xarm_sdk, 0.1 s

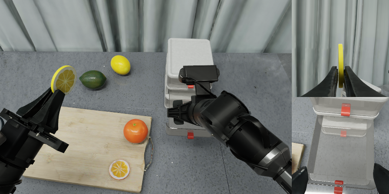R 355 -107 162, 61 2 -79, 7 -100 3, 74. L 267 171 319, 84 -44 31, -47 -88 4, 5. Camera 2 4 653, 62 2 -78, 3 -100 0
right.set_servo_cartesian([354.9, -106.8, 161.7, 177.5, -37.7, 5.7])
right.set_gripper_position(591)
left.set_servo_cartesian([266.6, 170.9, 319.1, 7.1, -71.8, 145.0])
left.set_gripper_position(39)

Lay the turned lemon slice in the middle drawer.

right.set_servo_cartesian([319.0, -105.3, 201.2, 166.7, -40.1, 29.8])
right.set_gripper_position(600)
left.set_servo_cartesian([264.5, 111.7, 298.1, 46.2, -68.6, 90.5])
left.set_gripper_position(5)
